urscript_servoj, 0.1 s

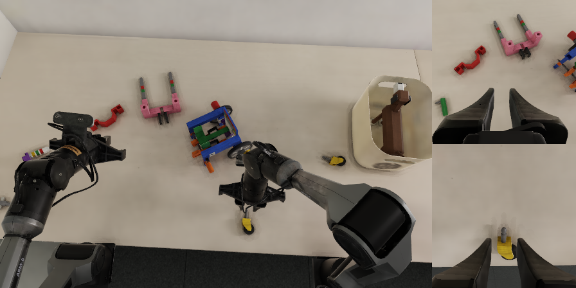R joints 44 103 -55 15 56 38, 157 -80 51, -26 1 -97, -6 -100 0, 27. L joints -1 57 -37 -10 37 14, 262 281 201, 62 -6 -78, -10 -99 0, 17. Camera -3 0 878, 37 2 -93, 6 -100 0
servoj([0.7734, 1.7922, -0.9595, 0.2570, 0.9859, 0.6602]) # right
rq_move(182) # right
servoj([-0.0261, 0.9953, -0.6446, -0.1698, 0.6442, 0.2449]) # left
rq_move(209) # left

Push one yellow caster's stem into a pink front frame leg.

servoj([0.7810, 1.7975, -0.9386, 0.2632, 0.9545, 0.6585]) # right
rq_move(186) # right
